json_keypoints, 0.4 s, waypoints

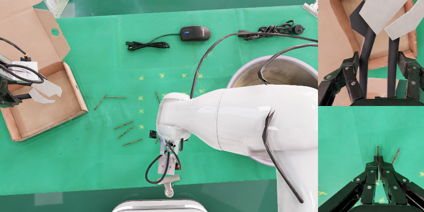R 293 -49 21, -6 1 -100, 11 99 0, 3. L 430 372 177, 2 4 -100, -99 -12 -2, 64. Camera 252 -20 953, 16 0 -99, -2 -100 0
{"right": {"points": [300.0, -50.0, 141.1, 291.7, -60.9, 21.3, 294.2, -37.5, 21.3]}, "left": {"points": [428.2, 366.6, 296.7, 388.6, 366.9, 175.8, 472.2, 376.9, 177.8]}}

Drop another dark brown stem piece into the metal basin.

{"right": {"points": [336.9, -164.5, 242.9, 321.7, -172.9, 123.7, 326.3, -153.5, 123.4]}, "left": {"points": [428.0, 366.8, 296.5, 409.0, 369.5, 176.1, 451.7, 374.6, 177.2]}}
